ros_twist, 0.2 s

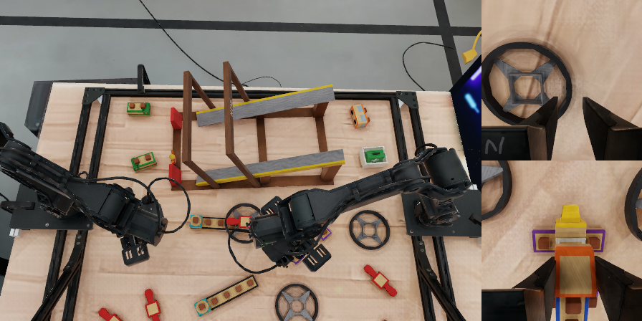R -87 -99 83, -1 1 -100, 77 64 0, 31. L -67 286 47, 0 0 -100, -94 -35 0, 22. Camera -289 24 1029, 40 0 -92, 2 -100 1

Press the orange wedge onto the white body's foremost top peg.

right_twist: {linear: {x: 0.000, y: -0.007, z: -0.020}, angular: {x: 0.04, y: 0.03, z: 0.00}}
right_gripper: {position: 0.012}
left_twist: {linear: {x: 0.000, y: 0.000, z: 0.000}, angular: {x: 0.00, y: 0.00, z: 0.00}}
left_gripper: {position: 0.021}
